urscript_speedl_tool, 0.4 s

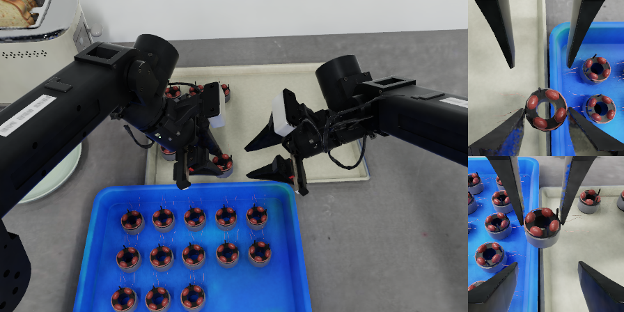R 30 529 372, -83 56 -2, -2 0 100, 50. L -29 521 366, 59 81 2, 4 -1 -100, 35. Camera 604, 0 81 59, 100 0 0

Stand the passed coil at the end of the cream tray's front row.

speedl(in_tool([0.000, 0.000, 0.000, 0.00, 0.00, 0.00]), a=5) # right
rq_move(111) # right
speedl(in_tool([-0.001, -0.001, -0.001, 0.00, 0.00, 0.00]), a=5) # left
rq_move(199) # left
